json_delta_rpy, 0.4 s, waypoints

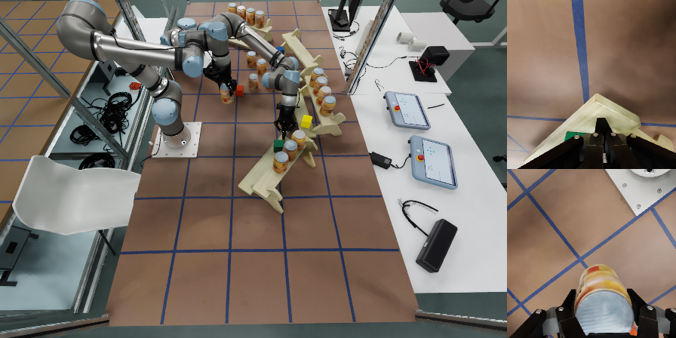R 282 -214 205, 0 0 -100, -80 59 0, 65. L 582 -401 58, -8 -56 -82, 100 -1 -9, 0. Camera 428 -1130 1005, -1 49 -87, 100 0 -1

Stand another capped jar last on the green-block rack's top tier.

{"right": {"position": {"x": -12.9, "y": -45.0, "z": 35.1}, "rotation": {"roll": 0.1, "pitch": -0.2, "yaw": 0.0}, "grip": 0.28}, "left": {"position": {"x": -0.9, "y": 1.7, "z": -3.0}, "rotation": {"roll": 0.4, "pitch": 0.3, "yaw": 0.0}}}
